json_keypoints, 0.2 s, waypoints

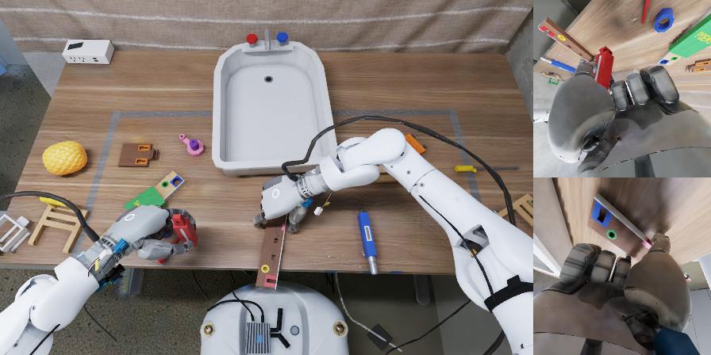R 451 -10 13, 0 0 -100, -18 -98 0, 64, tips -57 -126 235, -54 -202 236, -20 -142 134, 1 -143 131, 21 -149 123. L 386 178 124, -1 -51 -86, 100 -1 -1, 17, tips -62 152 217, -63 179 218, -32 149 122, -11 151 120, 9 156 112. Camera 158 9 845, 46 1 -89, -1 -100 -1
{"right": {"points": [450.2, -9.5, 133.1, 458.4, 31.4, 12.9, 443.0, -51.5, 13.3], "thumb": [-57.3, -125.7, 235.3], "index": [-53.9, -201.7, 235.5], "middle": [-19.9, -142.2, 134.3], "ring": [1.1, -143.1, 130.9], "little": [20.8, -148.5, 123.4]}, "left": {"points": [387.4, 238.8, 227.2, 404.9, 177.9, 123.6, 367.5, 178.3, 123.8], "thumb": [-62.4, 152.1, 217.3], "index": [-62.8, 178.8, 218.2], "middle": [-31.7, 149.1, 122.3], "ring": [-10.6, 150.5, 119.6], "little": [9.0, 156.4, 112.4]}}

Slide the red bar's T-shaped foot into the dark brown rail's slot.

{"right": {"points": [450.2, -8.5, 131.2, 458.4, 33.9, 11.1, 442.5, -51.7, 11.4], "thumb": [-57.2, -125.8, 235.3], "index": [-53.8, -201.4, 235.5]}, "left": {"points": [387.6, 239.0, 227.2, 396.4, 178.0, 123.8, 376.4, 178.3, 123.9], "thumb": [-62.3, 152.1, 217.3], "index": [-62.7, 178.6, 218.1]}}
